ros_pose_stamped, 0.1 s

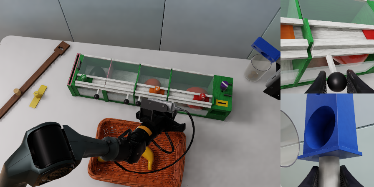R 542 -433 144, 98 12 -18, 21 -28 94, 20. L 353 -93 93, 71 -49 -50, -30 -86 42, 18. Camera 20 -35 939, 41 5 -91, 12 -99 0
right_pose: {position: {x: 0.5419, y: -0.4331, z: 0.1437}, orientation: {x: 0.591, y: 0.491, z: 0.539, w: 0.343}}
right_gripper: {position: 0.0199}
left_pose: {position: {x: 0.3533, y: -0.0933, z: 0.0926}, orientation: {x: 0.864, y: -0.044, z: 0.427, w: 0.264}}
left_gripper: {position: 0.0175}

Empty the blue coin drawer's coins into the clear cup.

right_pose: {position: {x: 0.5380, y: -0.4346, z: 0.1433}, orientation: {x: 0.635, y: 0.423, z: 0.580, w: 0.286}}
right_gripper: {position: 0.0064}
left_pose: {position: {x: 0.3532, y: -0.0933, z: 0.0926}, orientation: {x: 0.864, y: -0.044, z: 0.426, w: 0.264}}
left_gripper: {position: 0.0113}
